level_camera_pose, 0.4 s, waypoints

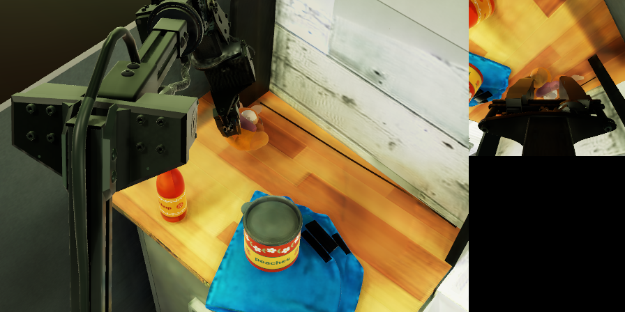R -2 544 508, 26 97 1, -8 1 100, 29. Camera 621, 0 77 63, 100 0 0
R499636377526597501492501600029

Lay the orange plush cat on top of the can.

R503624355525597503492499600022
